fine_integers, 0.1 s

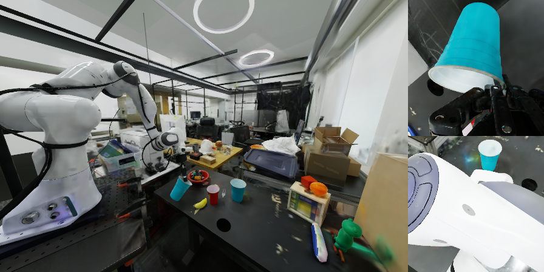R 458 51 130, -4 -42 -91, 33 85 -40, 8. Camera 175 -564 559, 57 80 -21, 81 -58 -1
45797,5064,12977,5293,29901,-6632,778

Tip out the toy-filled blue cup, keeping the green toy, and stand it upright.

44882,5094,12953,259,32610,-4436,0
